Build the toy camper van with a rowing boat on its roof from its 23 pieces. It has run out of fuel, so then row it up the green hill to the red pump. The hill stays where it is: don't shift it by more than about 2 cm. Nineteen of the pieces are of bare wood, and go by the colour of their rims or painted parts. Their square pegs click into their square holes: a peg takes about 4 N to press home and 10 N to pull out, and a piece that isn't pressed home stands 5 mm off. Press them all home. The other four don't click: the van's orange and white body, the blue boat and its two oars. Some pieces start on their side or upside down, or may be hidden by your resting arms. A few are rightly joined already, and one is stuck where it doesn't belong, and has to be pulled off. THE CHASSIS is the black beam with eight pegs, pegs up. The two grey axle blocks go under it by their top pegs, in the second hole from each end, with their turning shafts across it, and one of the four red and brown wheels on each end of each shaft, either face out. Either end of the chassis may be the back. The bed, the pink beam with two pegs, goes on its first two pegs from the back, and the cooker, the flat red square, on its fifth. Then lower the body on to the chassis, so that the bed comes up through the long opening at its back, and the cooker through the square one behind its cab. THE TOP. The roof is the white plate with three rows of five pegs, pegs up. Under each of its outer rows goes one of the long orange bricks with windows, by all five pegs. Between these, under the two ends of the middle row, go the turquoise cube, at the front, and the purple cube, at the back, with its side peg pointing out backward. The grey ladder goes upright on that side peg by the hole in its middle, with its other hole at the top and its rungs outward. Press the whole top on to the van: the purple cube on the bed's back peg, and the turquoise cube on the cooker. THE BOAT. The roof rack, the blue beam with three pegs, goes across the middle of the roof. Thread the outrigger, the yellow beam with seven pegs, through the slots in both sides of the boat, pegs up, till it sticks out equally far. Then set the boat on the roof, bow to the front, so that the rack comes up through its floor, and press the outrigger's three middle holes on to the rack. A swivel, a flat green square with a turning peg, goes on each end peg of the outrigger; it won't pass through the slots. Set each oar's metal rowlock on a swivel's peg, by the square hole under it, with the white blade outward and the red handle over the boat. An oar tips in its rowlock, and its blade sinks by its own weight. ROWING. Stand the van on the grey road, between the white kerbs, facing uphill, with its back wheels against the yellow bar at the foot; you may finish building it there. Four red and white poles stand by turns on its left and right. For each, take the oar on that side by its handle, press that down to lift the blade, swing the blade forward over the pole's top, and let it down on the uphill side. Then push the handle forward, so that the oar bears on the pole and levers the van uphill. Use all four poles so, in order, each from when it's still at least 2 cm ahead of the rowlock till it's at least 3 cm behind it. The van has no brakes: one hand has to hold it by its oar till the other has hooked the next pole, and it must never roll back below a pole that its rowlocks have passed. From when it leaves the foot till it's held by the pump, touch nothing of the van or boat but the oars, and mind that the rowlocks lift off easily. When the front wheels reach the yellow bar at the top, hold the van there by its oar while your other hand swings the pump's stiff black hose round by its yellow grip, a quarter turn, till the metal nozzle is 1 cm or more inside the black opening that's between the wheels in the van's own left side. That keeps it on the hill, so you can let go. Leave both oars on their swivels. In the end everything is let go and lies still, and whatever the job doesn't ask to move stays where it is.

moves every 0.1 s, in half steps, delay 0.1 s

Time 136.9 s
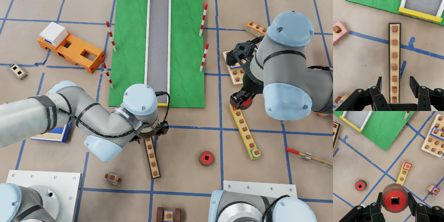C568 R557673327500600500582500557052 L484711309500600500597500523059

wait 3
L500512500
L501522502
L501526502
L501530502
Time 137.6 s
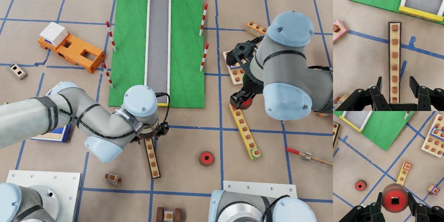C568 R557673327500600500582500557052 L484712309500600500597500523059

L501532502
L500532500
L500530500
L498528501
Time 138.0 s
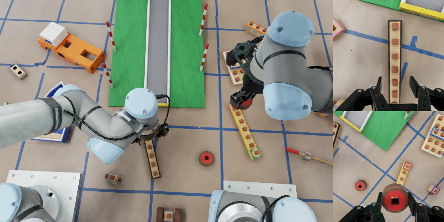C568 R557673327500600500582500557052 L484716309500600500597500523059

L498524501
L498522501
L498520501
L501518502
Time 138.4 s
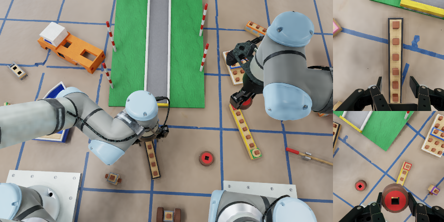C568 R557673327500600500582500557052 L484719309500600500597500523059

L499516503
L499516503
L498514501
L498512501
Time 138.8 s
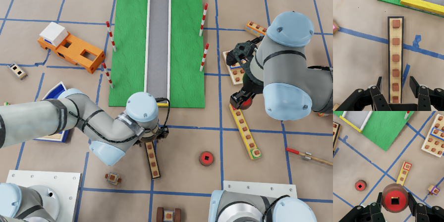C568 R557673327500600500582500557052 L484721309500600500597500523059

L498512501
L498510501
L501508502
L501508502
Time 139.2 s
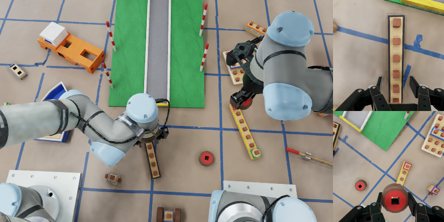C568 R557673327500600500582500557052 L484722309500600500597500523059

L501508502
L498508501
L498508501
L498508501
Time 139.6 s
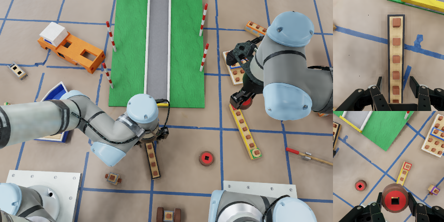C568 R557673327500600500582500557052 L484723309500600500597500523059

L498508501
L498508501
L498508501
L499508503
